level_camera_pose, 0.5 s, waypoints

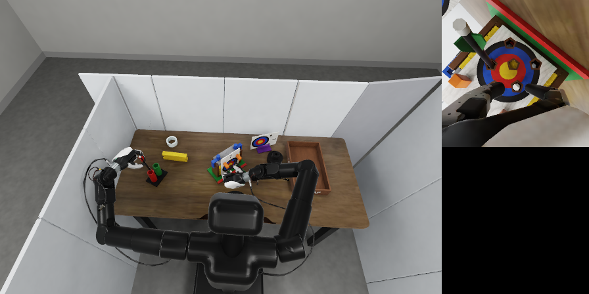R 42 1162 646, -32 33 89, -61 64 -46, 29, tips -5 117 183, -5 165 178, -14 122 115, -33 124 111, -52 127 109. L -400 1035 625, 73 67 9, -4 -9 100, 8, tips 9 129 175, 7 156 172, 17 124 115, 36 124 110, 55 128 108. Camera 1253, -1 82 57, 100 1 0
R511790412468533589439564454029t500500500i500500500m500500500r500500500l500500500 L400759406573567509496491600008t500500500i500500500m500500500r500500500l500500500

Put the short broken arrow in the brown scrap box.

R509791414468533589439564454000t500513494i500490496 L400776407574567509496491600000
